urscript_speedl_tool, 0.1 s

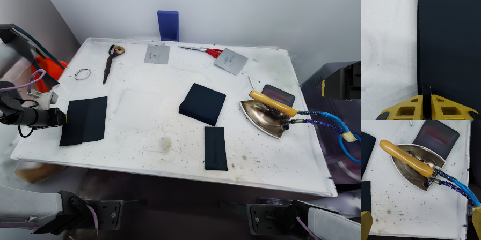R 373 253 201, 3 90 44, 100 -1 -5, 94. L -483 515 267, -6 92 39, 99 0 16, 7. Camera 552, 0 89 46, 100 1 0

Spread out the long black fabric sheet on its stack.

speedl(in_tool([0.000, 0.000, 0.000, 0.00, 0.00, 0.00]), a=5) # right
rq_move(0) # right
speedl(in_tool([0.018, 0.026, -0.045, -0.01, -0.03, 0.00]), a=5) # left
rq_move(255) # left
